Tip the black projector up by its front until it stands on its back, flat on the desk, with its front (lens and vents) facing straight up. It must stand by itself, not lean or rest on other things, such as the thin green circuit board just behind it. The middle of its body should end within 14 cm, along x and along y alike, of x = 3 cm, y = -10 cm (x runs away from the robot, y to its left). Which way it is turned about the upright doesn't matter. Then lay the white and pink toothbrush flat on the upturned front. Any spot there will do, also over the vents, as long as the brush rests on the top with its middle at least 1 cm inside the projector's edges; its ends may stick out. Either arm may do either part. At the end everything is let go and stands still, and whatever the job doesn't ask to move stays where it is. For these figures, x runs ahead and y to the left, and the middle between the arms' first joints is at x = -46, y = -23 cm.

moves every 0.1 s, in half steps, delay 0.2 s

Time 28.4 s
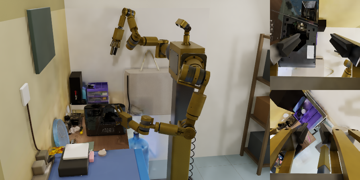C520 R452615799471596496558521578029e503573765 L459686653443503582497400501075e581685574

L505496492498500500500
L505498492
L505498494498500498500
L505498494
L505498494
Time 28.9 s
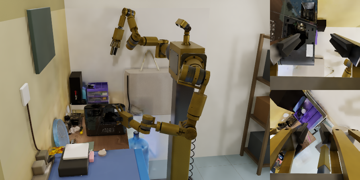C520 R452615798471596496558521579029e503573765 L461685651443504582497400503075e583685572

L503500494
hold
L502498498498500500500
L502498498
L502498496
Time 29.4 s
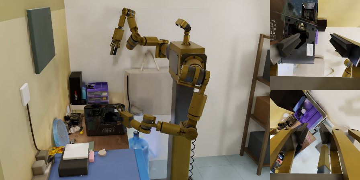C520 R452615798471596496558521579029e503573765 L462685650443505582496400504075e583684571

L502498496
L502498496
L502500496498500498500
L502500496
L504498496
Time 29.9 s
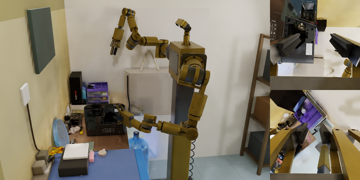C520 R452615798471596496558521579029e503573765 L462684649443506582496400504075e584684570

L504498496
L502498496
hold
hold
hold
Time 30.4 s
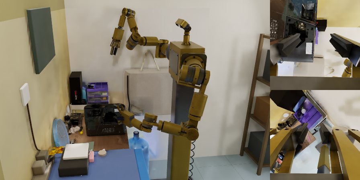C520 R452615798471596496558521579029e503573765 L463684648443507582495400505075e584684569

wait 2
R496498500e500500500
R486490499502500504500e498502502
R474480497503500510500e496508502
R464472496507502515500e494512503
R454464493508502517500e491514505
R447456487508500519500e489514507
R444452480510498521500e487518509
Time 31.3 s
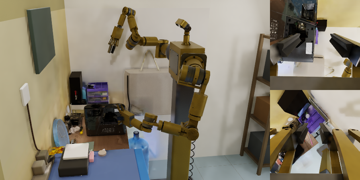C520 R445610797463593498557524579029e502574765 L463684648443507582495400505075e585684569

R443450472512496523500e487522509
R444452462512496523500e485524511
R447456450512494521500e484526514
R452466443514490520500e482528516
R460478436514488516500e482530516
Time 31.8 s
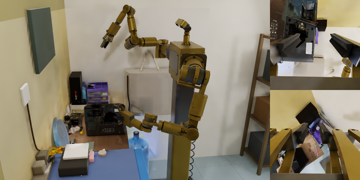C520 R430596788444583504549529582029e499580767 L463684648443507582495400505075e585684569

R469494428515488512500e482530518
R476512425515486510500e482534520
R483534426516484504500e482536522
R493554429516484500500e484536522
R504572438517488496500e483536524
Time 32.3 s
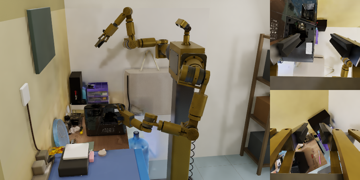C520 R421593767433574506534524591029e495588772 L463684648443507582495400505075e584684569

R512590445517488490500e485534527
R520604458518488486500e485534527
R529612473518492484500e487534529
R533616487518494482500e487532529
R536616504516496480500e489530529
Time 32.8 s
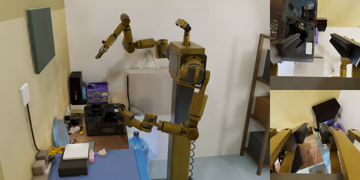C520 R424615750438578508524509597029e491597778 L463684648443507582495400505075e585684569

R541612516516500480500e489528527
R544604523516502480500e491524525
R543592529514502481500e494522523
R541580530514504483500e494520521
R535568532512504485500e496514518
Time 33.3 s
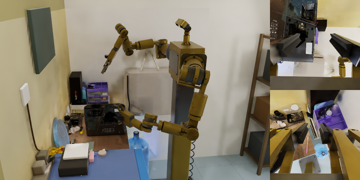C520 R436645752454587518523491597029e488604785 L463684648443507582495400505075e585684569

R529552529509504487500e496512516
R520536522507504491500e497508510
R511520513505502494500e499506506
R503508506e500504504
hold
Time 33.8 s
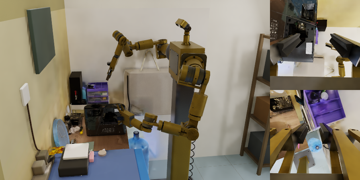C520 R444659758465590527524481595029e487607789 L463684648443507582495400505075e585684569

hold
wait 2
R500504496500498502500e500502502
R498514484500496504500e500502500
R493530467500492504500e502502496
R493546453499490506500e503504494
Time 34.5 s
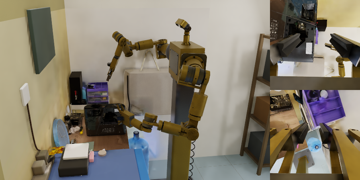C520 R444661758465589528524480595029e487608789 L463684648443507582495400505075e585684569

R498560443497490506500e505504494
R506574438496488504500e505502492
R515588437496488502500e505502492
R522600444494492501500e505500492
R529606451492496499500e503500492
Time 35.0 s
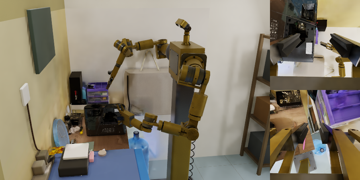C520 R444677743459589521516485598029e488609788 L463684648443507582495400505075e585684569

R534608461492498495500e503498492
R537608474491502493500e503496492
R535602490493506493500e503496494
R528590497492510495500e503494492
R522578500490512495500e501492494
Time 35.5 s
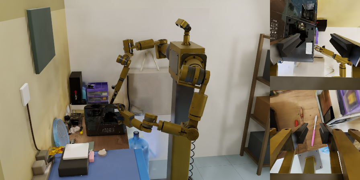C520 R453706732463592512516493599029e488608786 L463684648443507582495400505075e585684569

R514564505492512497500e500492496
R509550509494512497500e501494494
R505534509496508498500e500494496
R499518506e500496498
R500506502e500498500
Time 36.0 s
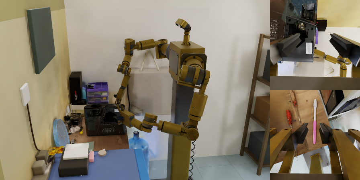C520 R458724732468594509527500596029e489607785 L463684648443507582495400505075e585684569

hold
hold
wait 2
R498508500500502500491
R496516500498502500491
R496520500498500500494
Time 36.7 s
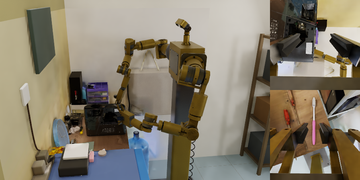C520 R458726733468594509528500596028e489607785 L463684648443507582495400505075e585684569

R496524504
R498524502
R500522502
R498520502
R498512500
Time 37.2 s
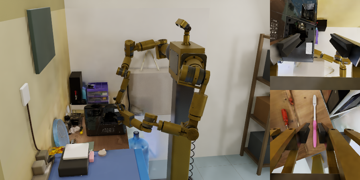C520 R456731733468594508529501596021e489610784 L463684648443507582495400505075e585684569

R500512502
R500514502
R500514500
R500512500
R500512500
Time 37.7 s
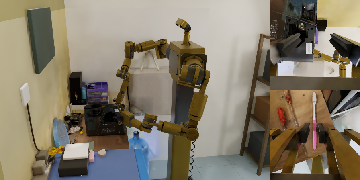C520 R456735733468594508529501596021e490613784 L463684648443507582495400505075e585684569

R500510500
R502510500
R500508500
R500508500
R500506500
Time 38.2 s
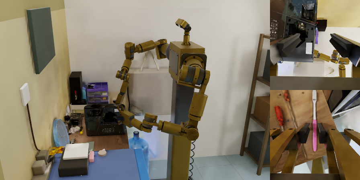C520 R456737733468594508529501596021e490614784 L463684648443507582495400505075e585684569

R502506502
R500506500
R500506500
R500504500
R500504500
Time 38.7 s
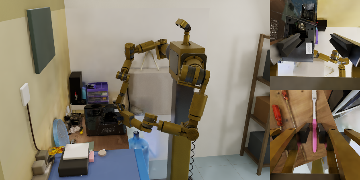C520 R455739733468594508529501596021e490616783 L463684648443507582495400505075e585684569

R500506500
R500506500
R500506500
R500506502
R502506500
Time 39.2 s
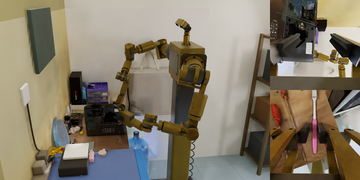C520 R455740733468594508529501596021e491616783 L463684648443507582495400505075e585684569

R500504500
hold
Re500510504
Re500510504
R504504502
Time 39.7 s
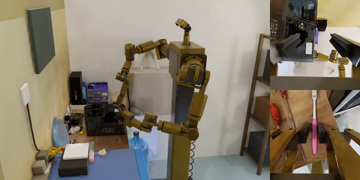C520 R455741733468594509528501596021e491617783 L463684648443507582495400505075e585684569

hold
hold
R500500500500500500494
R500500500500500500494
R500500500500500502489
R496498498500500502491
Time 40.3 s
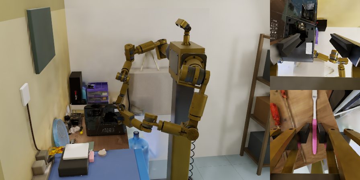C520 R455741733468594509528501596018e491618783 L463684648443507582495400505075e585684569

R500500498500500500492
R492496499500500502494
R498496502500500500495
R496498502500500500495
R498498500500500500504
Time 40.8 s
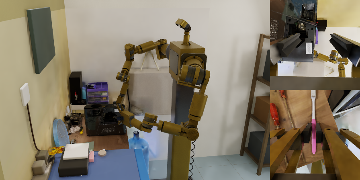C520 R456741734467594509528501596011e491617783 L463684648443507582495400505075e585684569

hold
hold
hold
R500492500
R500484500
R498476500
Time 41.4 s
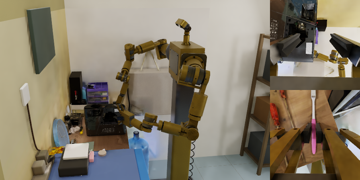C520 R456741734468594509528501596011e490617784 L463684648443507582495400505075e585684569

R498472500
R496470500
R498474498
R498486498
R498496500
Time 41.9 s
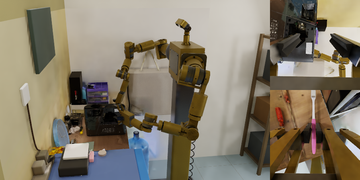C520 R456734734468594509528500596011e489613785 L463684648443507582495400505075e585684569

hold
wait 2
R499484488498496500500e498488500
R496442461494486499500e496454504
R491388433488474499500e493414511
R495342413484464498500e496382520
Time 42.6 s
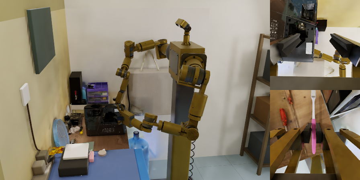C520 R456730732468594507525501597011e489609786 L463684648443507582495400505075e585684569

R503312410482460502500e505366527
R519304415481458504500e517362532
R525320432485460507500e525374533
R527354453487470509500e527400529
R517406474491482507500e520438522
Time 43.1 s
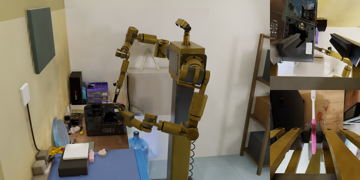C520 R462684707472594479485517597011e490580791 L463684648443507582495400505075e585684569

R503460490498492504500e509474509
R498492498
hold
hold
hold
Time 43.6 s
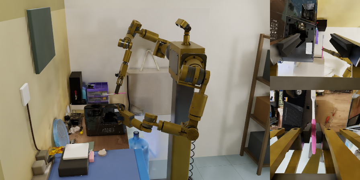C520 R464672704471592474476520595011e494569793 L463684648443507582495400505075e585684569

R497500486e501506488
R493500447500498502500e503522456
R495508409498498504500e510542423
R509518388e520556402
R529530392500500498500e529562396
R537534415501502494500e531556413
R535528449503500494500e524538444
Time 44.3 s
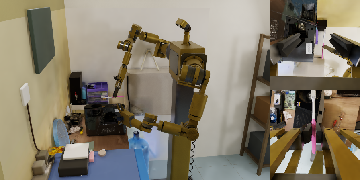C520 R462674686469591473476520595011e496577780 L463684648443507582495400505075e585684569

R516512478e513516475
R507504493
hold
hold
hold
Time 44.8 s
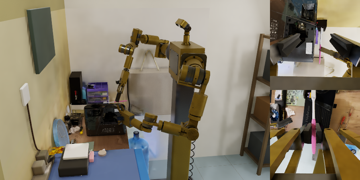C520 R467678677471592474477519595011e500584768 L463684648443507582495400505075e585684569

R502504500
R500508500
R500510500
R500508500
R500508500
R502506500e491514505
R502504500e491516507
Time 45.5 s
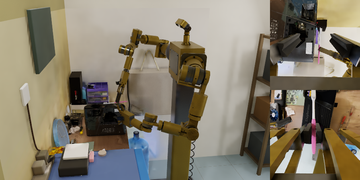C520 R467679676471592474477520595011e500585768 L463684648443507582495400505075e585684569

R502506498
R500506500
R500504500
R500504502
R500506502
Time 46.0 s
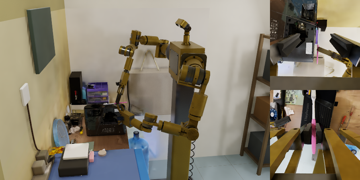C520 R467681677471592474476519595011e500588768 L463684648443507582495400505075e585684569

R500506500
R500504500
R500504500e493514507
R498506500e491516507
R502508498
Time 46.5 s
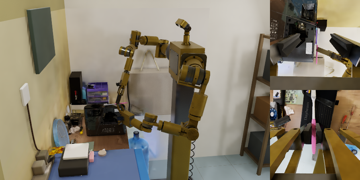C520 R467682676471592474477519595011e499588768 L463684648443507582495400505075e585684569

hold
hold
hold
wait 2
R500500500498500500521
R500500500498498500521
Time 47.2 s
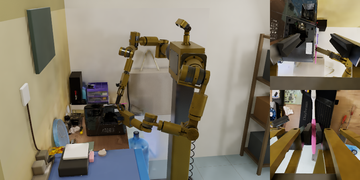C520 R467683677471592474477519595011e499590768 L463684648443507582495400505075e585684569

R500500502500500500515
hold
hold
hold
hold
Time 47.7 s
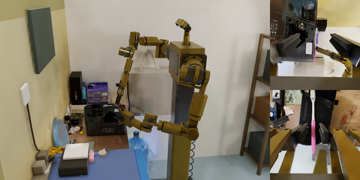C520 R467683677471592474477520595030e498590769 L463684648443507582495400505075e585684569

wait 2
R502492502
R506484505
R505478507
R505474507
R505472507
R505472507
R504478504
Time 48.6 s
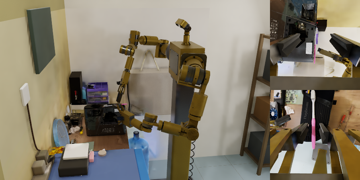C520 R469679678471592474476520595030e498588770 L463684648443507582495400505075e585684569

R504480504
R505476507e495496508
R507472507e495496508
R509474507
R504480504
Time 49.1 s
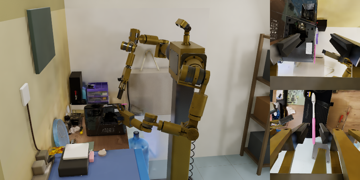C520 R471673680471592474476520595030e498585772 L463684648443507582495400505075e585684569

R502482504
R504482504
R502488502
R500496500
hold
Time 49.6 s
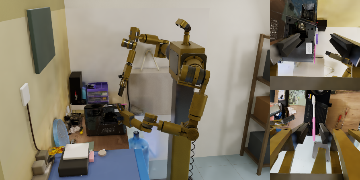C520 R473668681471592474476520595030e497582773 L463684648443507582495400505075e585684569

hold
hold
hold
hold
hold
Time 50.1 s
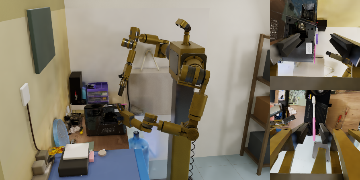C520 R473668681471592474476520595030e498582773 L463684648443507582495400505075e585684569

hold
hold
hold
hold
hold
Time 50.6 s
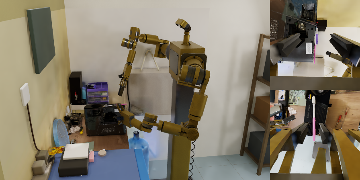C520 R473668681471592474476520595030e498582773 L463684648443507582495400505075e585684569

hold
hold
hold
hold
hold
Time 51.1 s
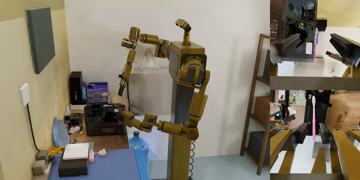C520 R473668681471592474476520595030e498582773 L463684648443507582495400505075e585684569

done
